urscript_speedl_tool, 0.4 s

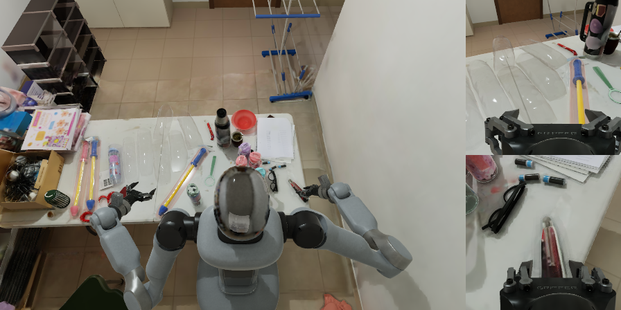R 377 1381 519, -38 85 36, 85 17 50, 57. L -457 1213 488, 29 58 76, 93 0 -36, 102. Camera 1410, -1 88 48, 100 1 0

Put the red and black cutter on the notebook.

speedl(in_tool([-0.001, -0.001, 0.020, -0.01, 0.00, 0.02]), a=5) # right
rq_move(114) # right
speedl(in_tool([0.000, 0.000, 0.000, 0.00, 0.00, 0.00]), a=5) # left
rq_move(0) # left
